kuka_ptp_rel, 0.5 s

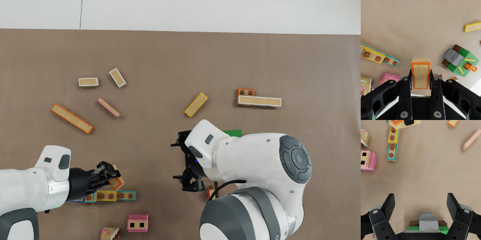R joints 10 -6 22 -121 37 128 -80, 435 1 233, -4 52 -85, 100 7 0, 80. L joints -17 -27 -5 -146 -36 125 -35, 387 178 189, 3 -48 -88, 59 -70 40, 32. Camera 452 1 864, 15 -2 -99, 0 -100 2

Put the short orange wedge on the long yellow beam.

R: PTP_REL {A1 0.01, A2 0.00, A3 -0.02, A4 -0.05, A5 0.07, A6 0.00, A7 -0.07}
R: GRIP(79.3)
L: PTP_REL {A1 5.08, A2 -4.09, A3 -7.69, A4 -2.17, A5 5.99, A6 -2.68, A7 -22.84}
L: GRIP(0.2)
